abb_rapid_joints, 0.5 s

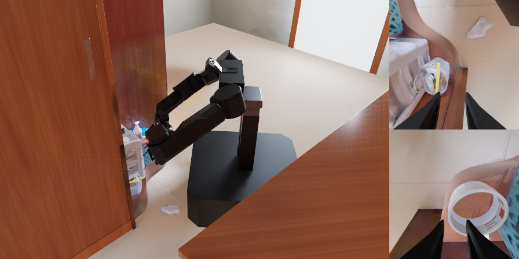R joints -42 35 73 -75 50 66 -14, 506 -257 56, 2 1 -100, 68 73 2, 29. L joints 73 -43 -103 107 22 -52 -45, 469 175 229, 20 -6 -98, -71 68 -18, 33. Torso joints 300. Base. Camera 171 1504 1344, 6 -82 -56, -100 -7 0
T_ROB_R: MoveAbsJ [-42.0,35.4,73.5,-75.3,49.7,66.4,-13.8], vmax, fine, tool0;
T_ROB_R: g_MoveTo 29.0;
T_ROB_L: MoveAbsJ [73.3,-42.9,-102.7,107.0,22.3,-51.8,-45.4], vmax, fine, tool0;
T_ROB_L: g_MoveTo 32.7;
Set_torso [300.0];
Set_base [0.0,0.0,0.0];

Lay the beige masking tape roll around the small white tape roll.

T_ROB_R: MoveAbsJ [-41.4,34.7,74.1,-73.3,50.2,65.2,-14.0], vmax, fine, tool0;
T_ROB_R: g_MoveTo 22.3;
T_ROB_L: g_MoveTo 34.1;
